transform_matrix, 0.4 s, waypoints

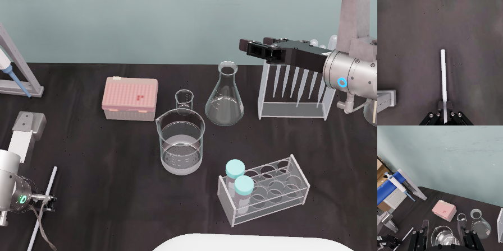R 578 -51 342, 62 69 -36, 55 -72 -42, 51. L 461 339 10, 35 -4 -94, -9 -100 1, 6. Camera -50 41 951, 61 2 -80, 3 -100 0
right matrix: 0.553 0.551 0.625 0.578 -0.064 -0.719 0.692 -0.051 0.830 -0.423 -0.363 0.342; gripper: 0.051
left matrix: 0.933 -0.093 0.348 0.461 -0.083 -0.996 -0.043 0.339 0.351 0.012 -0.936 0.010; gripper: 0.006

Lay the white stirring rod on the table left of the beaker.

left matrix: 0.933 -0.092 0.348 0.460 -0.082 -0.996 -0.043 0.338 0.350 0.012 -0.937 0.017; gripper: 0.029
